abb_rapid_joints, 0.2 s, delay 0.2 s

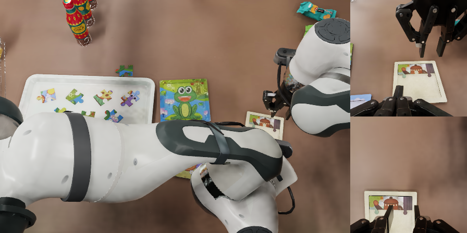R joints 24 10 8 -144 -5 153 43, 398 -280 62, -1 0 -100, -16 -99 0, 34. L joints -69 52 -11 -84 82 128 -121, 316 -198 61, 76 -17 -63, -21 -98 1, 0. Camera 8 -14 861, 42 3 -91, 4 -100 -1
T_ROB_R: MoveAbsJ [23.5,9.6,7.5,-143.6,-5.0,153.0,43.3], vmax, fine, tool0;
T_ROB_R: g_MoveTo 34.2;
T_ROB_L: MoveAbsJ [-69.1,51.8,-10.9,-83.8,82.4,128.1,-121.4], vmax, fine, tool0;
T_ROB_L: g_MoveTo 0.0;

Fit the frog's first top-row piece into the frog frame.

T_ROB_R: MoveAbsJ [23.0,7.2,7.7,-141.5,-3.8,148.2,41.8], vmax, fine, tool0;
T_ROB_R: g_MoveTo 34.8;
T_ROB_L: MoveAbsJ [-62.8,33.9,-13.5,-105.1,72.6,128.5,-121.9], vmax, fine, tool0;
T_ROB_L: g_MoveTo 0.3;
